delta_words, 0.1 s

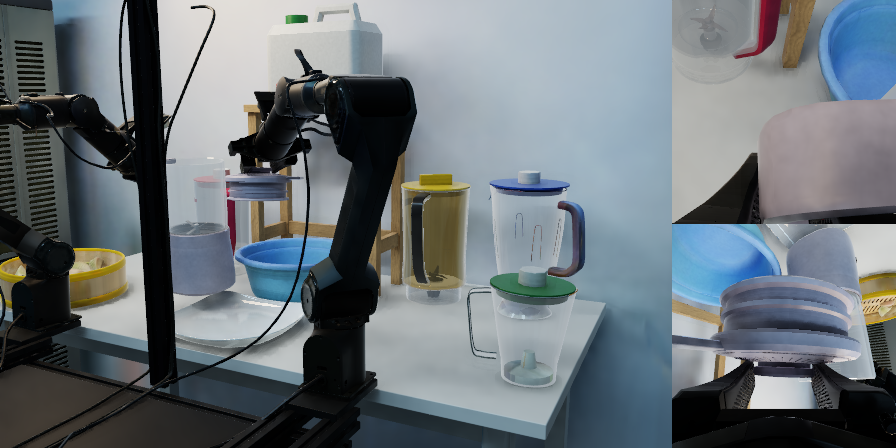R -140 124 1229, -37 55 75, -90 -2 -44, 49. L -360 170 1370, 49 67 56, 80 -10 -59, 17. Camera 421, 0 18 98, 100 1 0

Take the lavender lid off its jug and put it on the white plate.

R left 3 down 26 away 3 tipaway 3 tipleft 1 close 42 L right 0 close 17
